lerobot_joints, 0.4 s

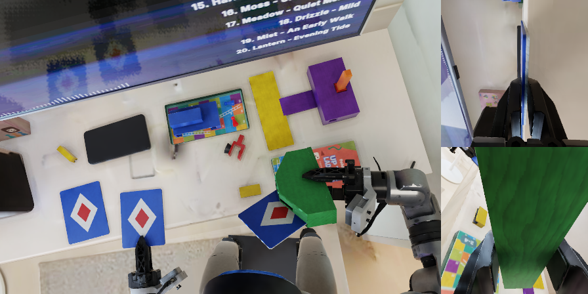R joints -27 -51 24 16 31 -64 66, 225 -81 111, 1 99 -15, 62 11 77, 35. L joints 49 24 4 -6 65 -7 57, 107 259 2, 99 13 1, 1 0 -100, 4. Camera 156 -6 850, 18 12 -98, 3 -99 -12
{"right_j1.pos": -27.4, "right_j2.pos": -51.3, "right_j3.pos": 24.3, "right_j4.pos": 15.8, "right_j5.pos": 30.5, "right_j6.pos": -64.2, "right_j7.pos": 65.9, "right_grip.pos": 43, "left_j1.pos": 48.6, "left_j2.pos": 24.3, "left_j3.pos": 3.8, "left_j4.pos": -5.5, "left_j5.pos": 65.0, "left_j6.pos": -7.1, "left_j7.pos": 57.1, "left_grip.pos": 5}

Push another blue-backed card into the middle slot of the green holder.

{"right_j1.pos": -27.4, "right_j2.pos": -51.3, "right_j3.pos": 24.3, "right_j4.pos": 15.8, "right_j5.pos": 30.5, "right_j6.pos": -64.2, "right_j7.pos": 65.9, "right_grip.pos": 0, "left_j1.pos": 49.1, "left_j2.pos": 24.7, "left_j3.pos": 3.7, "left_j4.pos": -6.3, "left_j5.pos": 65.2, "left_j6.pos": -7.1, "left_j7.pos": 56.9, "left_grip.pos": 0}
